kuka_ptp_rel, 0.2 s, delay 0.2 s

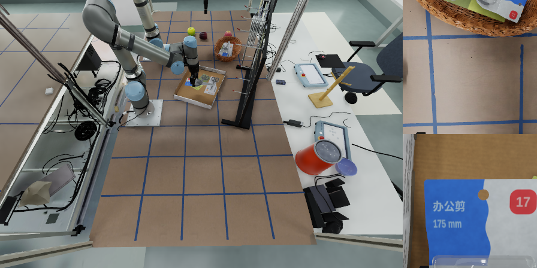R joints 100 -94 129 -129 -93 -155, 384 -183 126, 5 -2 -100, 25 97 -1, 82. L joints -74 -84 -94 -92 90 16, 469 371 354, 0 0 -100, 0 -100 0, 87. Camera 433 -1113 997, -1 48 -87, 100 -1 -1

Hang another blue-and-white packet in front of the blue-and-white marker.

R: PTP_REL {A1 1.29, A2 1.47, A3 -1.72, A4 -4.52, A5 -2.35, A6 8.06}
R: GRIP(41.3)
